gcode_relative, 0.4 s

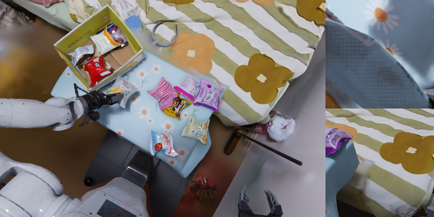R 250 -403 245, 75 32 -58, 39 -92 -1, 79. L 306 260 116, 61 -32 -73, -25 79 -56, 71. Camera 314 22 1039, 4 2 -100, 49 -87 0

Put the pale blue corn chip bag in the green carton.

T2 G91 G1 X0.3 Y-0.1 Z29.2 A0.0 B0.0 C0.0 S67.2
